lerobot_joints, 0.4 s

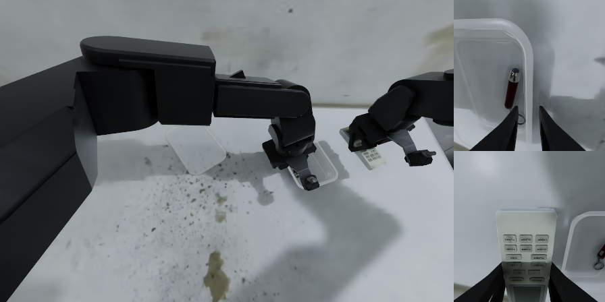R joints -89 56 122 -108 82 31 -54, 483 -305 82, 0 -1 -100, -33 94 -1, 43. L joints 68 4 -97 77 11 -65 -32, 462 -131 31, 7 -20 -98, -32 92 -21, 23. Torso joints 92. Base. Camera 220 27 500, 50 -1 -86, 0 -100 1
{"right_j1.pos": -88.6, "right_j2.pos": 56.3, "right_j3.pos": 122.0, "right_j4.pos": -108.0, "right_j5.pos": 82.2, "right_j6.pos": 30.7, "right_j7.pos": -53.8, "right_grip.pos": 43, "left_j1.pos": 68.0, "left_j2.pos": 3.6, "left_j3.pos": -97.0, "left_j4.pos": 77.3, "left_j5.pos": 10.8, "left_j6.pos": -64.5, "left_j7.pos": -31.7, "left_grip.pos": 23, "t1.pos": 92.3, "forward.pos": 0.0, "left.pos": 0.0, "turn_left.pos": 0.0}

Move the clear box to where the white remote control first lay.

{"right_j1.pos": -88.6, "right_j2.pos": 56.3, "right_j3.pos": 122.0, "right_j4.pos": -108.0, "right_j5.pos": 82.2, "right_j6.pos": 30.7, "right_j7.pos": -53.8, "right_grip.pos": 0, "left_j1.pos": 68.2, "left_j2.pos": 3.4, "left_j3.pos": -96.4, "left_j4.pos": 79.0, "left_j5.pos": 15.4, "left_j6.pos": -65.6, "left_j7.pos": -36.1, "left_grip.pos": 25, "t1.pos": 92.3, "forward.pos": 0.0, "left.pos": 0.0, "turn_left.pos": 0.0}
